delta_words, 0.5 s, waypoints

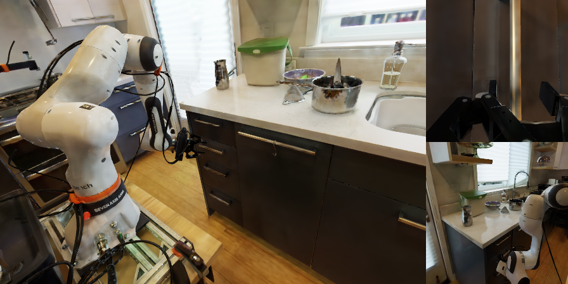R -135 611 990, 84 43 32, -32 88 -35, 51. Camera 377, -7 51 86, 99 14 0

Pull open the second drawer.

R right 1 up 3 tipaway 0 close 4
